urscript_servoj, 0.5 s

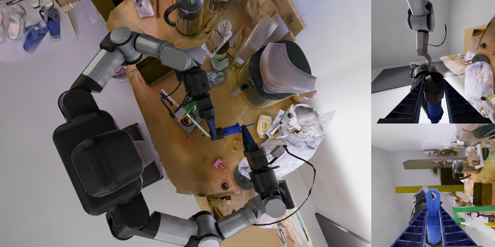R joints -61 -56 24 -58 -149 78 -78, 493 -118 459, 18 98 0, -1 0 -100, 24. L joints -72 49 -36 -91 -50 -58 52, 382 -91 461, -16 -95 -28, 5 27 -96, 39. Camera 281 -58 1347, 3 5 -100, 90 -44 1
servoj([-1.0690, -0.9697, 0.4199, -1.0177, -2.6073, 1.3588, -1.3662]) # right
rq_move(196) # right
servoj([-1.2605, 0.8565, -0.6205, -1.5880, -0.8734, -1.0130, 0.9029]) # left
rq_move(159) # left

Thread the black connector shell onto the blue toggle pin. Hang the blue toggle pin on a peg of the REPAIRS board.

rq_move(255) # right
servoj([-1.3425, 0.7602, -0.6322, -1.3457, -0.8628, -1.1120, 0.9938]) # left
rq_move(255) # left
